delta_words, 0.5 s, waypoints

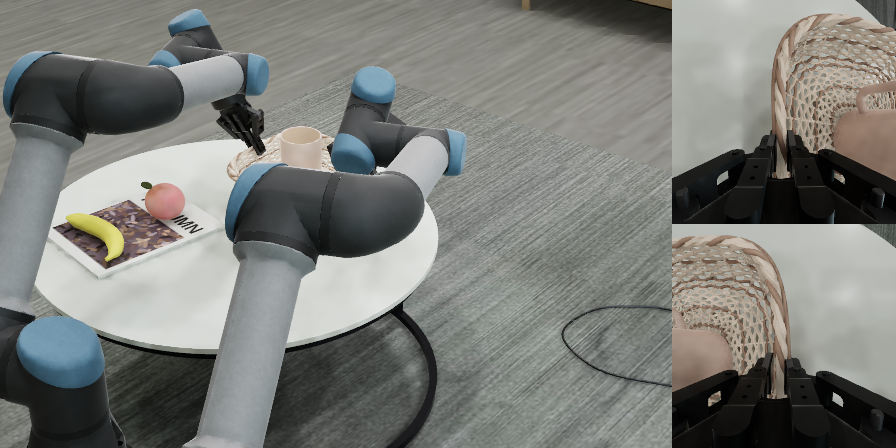R 28 1013 1900, -13 90 41, 74 36 -56, 9. L -165 1007 2062, 44 90 -5, 69 -37 -62, 8. Camera 1120, 0 50 87, 100 0 0

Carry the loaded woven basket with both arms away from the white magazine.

R right 37 up 26 near 134 tipaway 1 close 9 L right 41 up 21 near 135 tipaway 0 close 8
